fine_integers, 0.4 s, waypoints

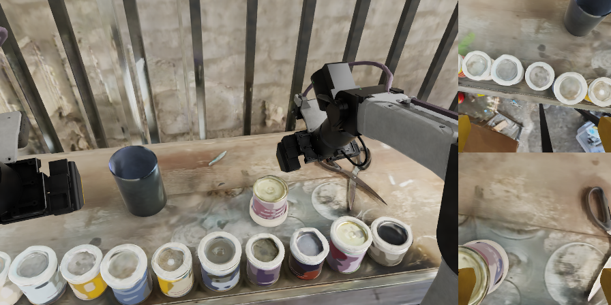R 410 -216 133, 47 1 -88, 5 -100 1, 93. L 271 259 304, 47 1 -88, 1 -100 0, 94. Camera -73 84 679, 69 -18 -70, -26 -97 0
41043,-21611,13348,30421,759,7676,9324,27101,25941,30369,-30415,-185,-7636,9373

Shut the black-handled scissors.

41963,-33503,8698,30893,-1078,4807,9400,27099,25936,30369,-30428,-210,-7637,9400
